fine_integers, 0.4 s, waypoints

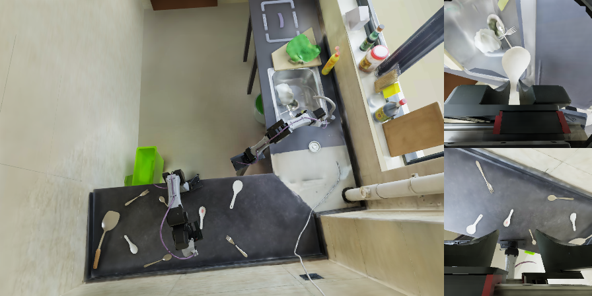R 273 -277 324, 50 -2 -87, -3 -100 0, 87. L -101 647 94, -32 24 -92, 78 -49 -40, 18. Camera 242 -78 1632, -23 11 -97, 42 91 0
27323,-27713,32416,30240,-468,8131,8700,-10115,64717,9434,-24199,-13212,2323,1758

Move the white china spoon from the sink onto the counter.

27333,-27710,32442,30234,-466,8149,8700,3515,55841,9326,-24005,-17819,21,0
